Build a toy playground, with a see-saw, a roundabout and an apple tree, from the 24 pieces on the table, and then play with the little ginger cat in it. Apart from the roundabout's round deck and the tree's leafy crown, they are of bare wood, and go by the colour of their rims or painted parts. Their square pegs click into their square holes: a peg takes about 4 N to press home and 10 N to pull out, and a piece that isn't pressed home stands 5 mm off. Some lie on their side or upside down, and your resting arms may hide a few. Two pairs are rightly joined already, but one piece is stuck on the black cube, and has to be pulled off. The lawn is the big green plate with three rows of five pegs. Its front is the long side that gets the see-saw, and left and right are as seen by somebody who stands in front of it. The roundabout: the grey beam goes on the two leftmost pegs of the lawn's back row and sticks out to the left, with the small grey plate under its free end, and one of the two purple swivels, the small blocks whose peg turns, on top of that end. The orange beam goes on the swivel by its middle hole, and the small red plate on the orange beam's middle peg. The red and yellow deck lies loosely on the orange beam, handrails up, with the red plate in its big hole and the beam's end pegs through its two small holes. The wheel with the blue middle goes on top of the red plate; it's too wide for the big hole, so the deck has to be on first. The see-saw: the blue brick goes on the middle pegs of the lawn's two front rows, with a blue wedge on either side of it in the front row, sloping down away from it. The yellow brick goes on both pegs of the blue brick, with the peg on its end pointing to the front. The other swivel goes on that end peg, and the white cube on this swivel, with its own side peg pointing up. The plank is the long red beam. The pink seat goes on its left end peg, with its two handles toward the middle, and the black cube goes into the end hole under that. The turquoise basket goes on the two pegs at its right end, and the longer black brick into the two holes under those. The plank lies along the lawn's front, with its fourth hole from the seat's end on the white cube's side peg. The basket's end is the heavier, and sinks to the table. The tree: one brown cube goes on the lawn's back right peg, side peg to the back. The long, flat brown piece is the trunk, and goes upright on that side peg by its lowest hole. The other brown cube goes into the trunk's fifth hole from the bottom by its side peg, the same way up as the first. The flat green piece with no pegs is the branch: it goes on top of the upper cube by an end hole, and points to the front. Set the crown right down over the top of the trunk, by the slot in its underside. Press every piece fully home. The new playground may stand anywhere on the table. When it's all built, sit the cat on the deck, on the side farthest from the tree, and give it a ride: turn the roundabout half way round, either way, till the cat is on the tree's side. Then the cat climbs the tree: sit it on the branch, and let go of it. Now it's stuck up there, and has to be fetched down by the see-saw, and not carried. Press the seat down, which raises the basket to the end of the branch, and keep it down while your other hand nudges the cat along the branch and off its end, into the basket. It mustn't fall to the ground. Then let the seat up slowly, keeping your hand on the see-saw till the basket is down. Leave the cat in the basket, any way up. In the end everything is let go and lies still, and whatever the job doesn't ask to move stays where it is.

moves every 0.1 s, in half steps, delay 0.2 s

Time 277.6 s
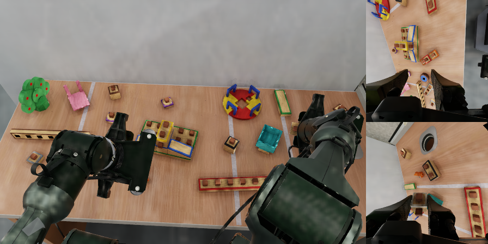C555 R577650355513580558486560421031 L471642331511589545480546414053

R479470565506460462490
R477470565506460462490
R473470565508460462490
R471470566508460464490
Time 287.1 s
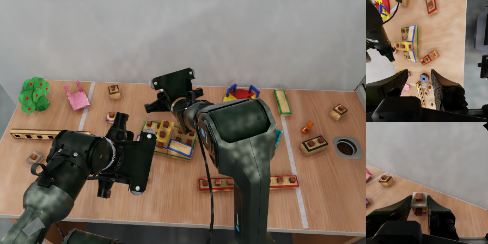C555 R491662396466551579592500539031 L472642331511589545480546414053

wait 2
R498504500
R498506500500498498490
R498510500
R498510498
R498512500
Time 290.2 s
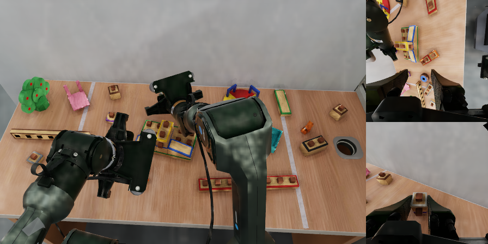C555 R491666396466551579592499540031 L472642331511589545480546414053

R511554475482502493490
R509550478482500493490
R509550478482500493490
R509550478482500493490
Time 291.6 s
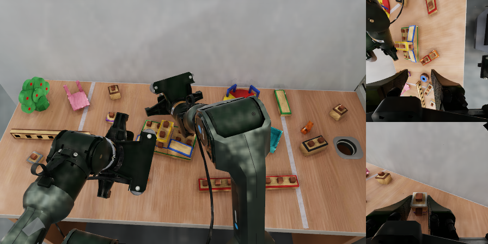C555 R491666396466551579592500539031 L472642331511589545480546414053

R494462496 L478476531508486500500
R488440493504494498490 L459458550516476497500
R482420491510490497490 L447444565522468497500
R474394491522488499490 L441444565524468497500
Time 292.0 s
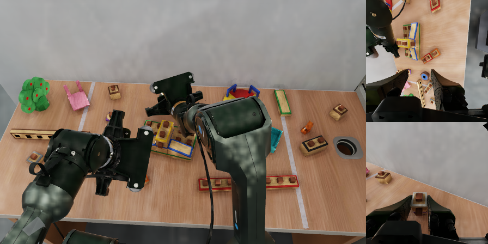C555 R492666395467554578592499539031 L468639334508587549486549414053

R468372492530486502490 L441446559522470499500
R468366494532486502490 L445452551520474499500
R471366489534486502490 L444454543518476501500
R471368483534486500490 L442454539518476501500
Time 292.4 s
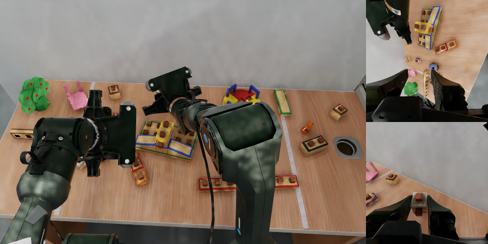C555 R489656393463550579589495545031 L459631343499581559501559419053

R471366477536486500490 L440454539518476501500
R477390485528490503490 L458466530512482501500
R479392479528488501490 L455466526512482501500
R478390469530488500490 L445462525514480501500
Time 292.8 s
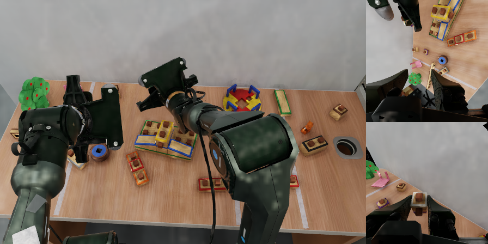C555 R485643389459542581585487550031 L450625348491575565510566425053

R476378461534484496490 L431454526518476503500
R478396471528488499490 L451464523514484503500
R478392459530484494490 L437454521516478505500
R475388443534480490490 L415444520518472507500
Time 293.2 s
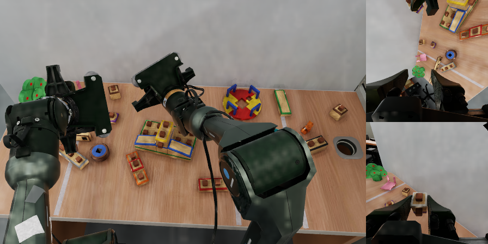C555 R483633384455536582581479554031 L441619350482571569517571432053

R472390431533478484490 L403436517520468507500
R472398431533478482490 L406438511520470509500
R479418443527482487490 L428454508516478507500
R483432439523480483490 L442460505514482507500
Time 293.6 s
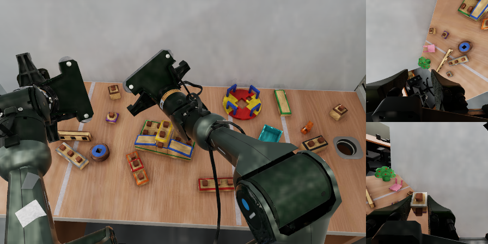C555 R480623375449532580572464560031 L428612352470564570525577441053

R482440433523478477490 L446464503512484505500
R482452427521476471490 L462472504508488504500
R482464427520474467490 L478480505506494502500
R488478433516476465490 L490488507
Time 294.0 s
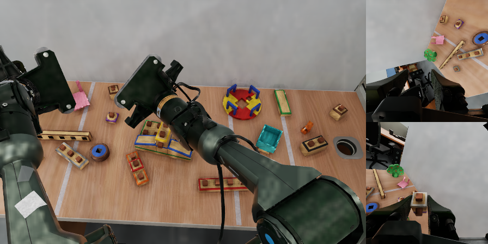C555 R477620365445536576558451565031 L420607352461559571528581448053

R491486438514476465490 L494492504
R493494444512476465490 L494492506
R495498448510476465490 L494492506
R499504452508476464490 L496494504
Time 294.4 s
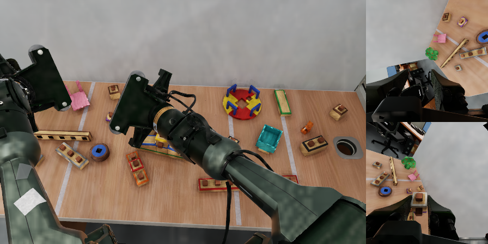C555 R476624355445547569535438570031 L419607352461559571528581448053

R502506456506478466490 L498496502
R502510458502480468490
R504512462502480468490
R506514468504480466490
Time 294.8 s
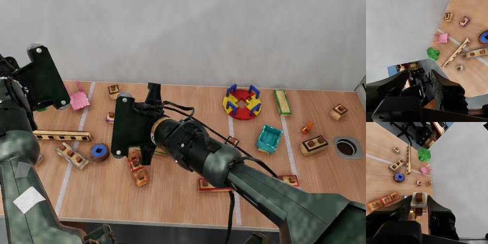C555 R477632347451562561508434574031 L419606353460558571528581449053

R509514472504480466490
R509514474504480466490
R511516477502480464490
R511518481502480464490
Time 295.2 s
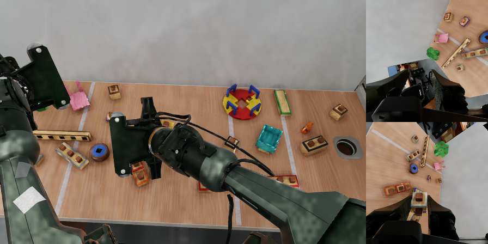C555 R480639341460575553484437576031 L419606353460558571528582449053

R511516483502482464490
R509512487502482466490
R508508492502482466490
R508506496502480466490
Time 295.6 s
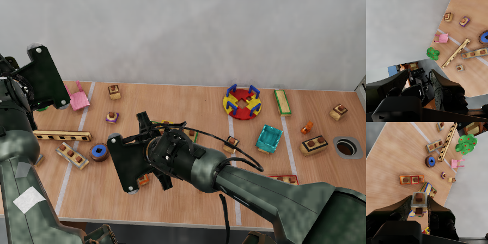C555 R484648336476585546461448576031 L419606353460558571528582449053

R508506498504480466490
R506508502504480466490
R506508504504482466490
R502508508504482466490
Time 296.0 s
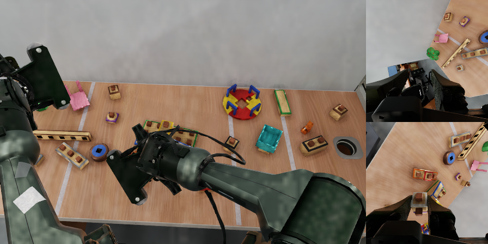C555 R488654333493591541441463572031 L419606353460558571528582449053

R501508510504482466490
R499510514504480466490
R495512516504478466490
R491516518504478468490
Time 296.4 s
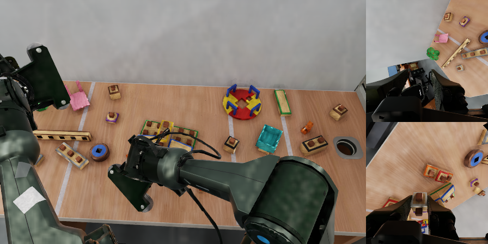C555 R491660332511592539427481566031 L419606353460558571528582449053

R485520523504478470490
R481518523507482478490
R477514523507484488490
R477502521508488496490
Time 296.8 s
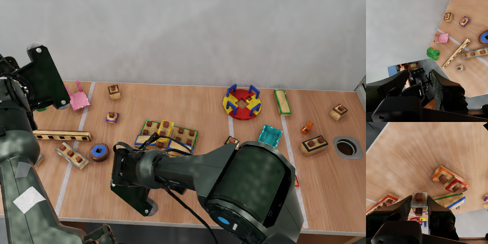C555 R493668333527588539418500557031 L419606353460558571528582449053

R475500517508492504490
R473498515508496508490
R473500513507496510490
R475500511507498510490
